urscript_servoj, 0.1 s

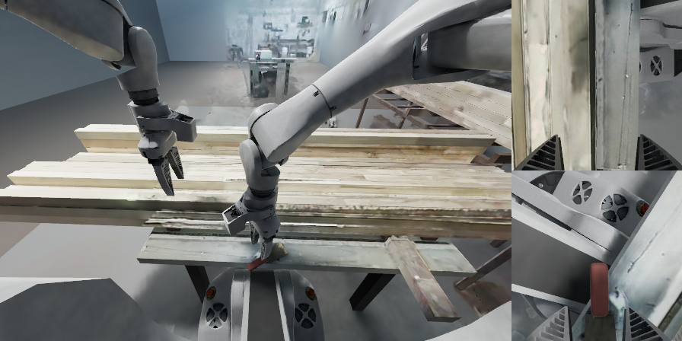R joints 25 -12 -122 -118 61 -52 29, 92 13 847, 0 0 -100, 87 50 0, 48. L joints -63 45 154 -115 -49 34 -57, 197 265 1016, 0 -1 -100, -100 4 0, 66. Base. Camera -229 25 1377, 81 0 -59, 0 -100 0
servoj([0.4372, -0.2065, -2.1273, -2.0599, 1.0571, -0.9054, 0.4976]) # right
rq_move(154) # right
servoj([-1.1000, 0.7934, 2.6806, -2.0091, -0.8631, 0.5867, -0.9948]) # left
rq_move(114) # left
set_base([0.000, 0.000, 0.0000])

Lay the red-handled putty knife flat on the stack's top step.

servoj([0.4112, -0.2111, -2.1211, -2.0588, 1.0308, -0.9164, 0.4998]) # right
rq_move(156) # right
rq_move(109) # left
